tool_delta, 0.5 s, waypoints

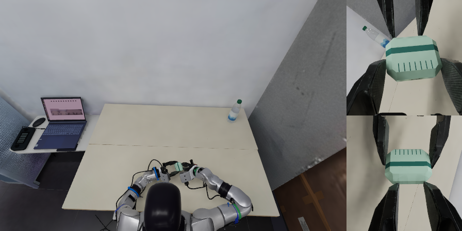R 76 902 377, -55 66 52, -31 -73 61, 24. L 38 926 383, 94 1 34, 22 76 -62, 54. Camera 1008, 1 76 65, 100 -2 0

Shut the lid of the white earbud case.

R493497471501501502499 L500500500500500500459
